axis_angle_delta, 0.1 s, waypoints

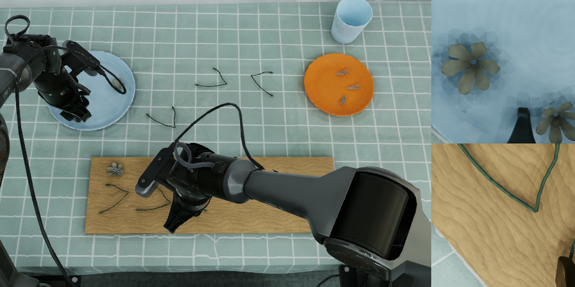R 173 33 34, 4 6 -100, 81 -59 0, 2. L 376 273 19, 0 0 -100, -69 -72 0, 43. Camera -2 10 847, 34 -3 -94, -3 -100 2

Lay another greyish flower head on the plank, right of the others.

right position: -0.3 0.0 -0.8; rotation: -0.49 0.51 0.70 0.2; gripper: 0.0
left position: 0.0 0.0 0.0; rotation: 0.07 1.00 0.02 0.4; gripper: 4.3
